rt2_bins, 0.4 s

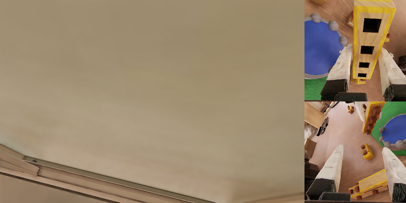R 173 -70 192, -10 97 -21, 68 -8 -73, 50. L 174 83 137, -26 -83 -50, -73 -17 66, 31. Camera 521 97 952, -45 -9 -89, -19 98 0

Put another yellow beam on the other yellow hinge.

0 128 128 128 128 128 128 130 115 68 143 66 139 132 255
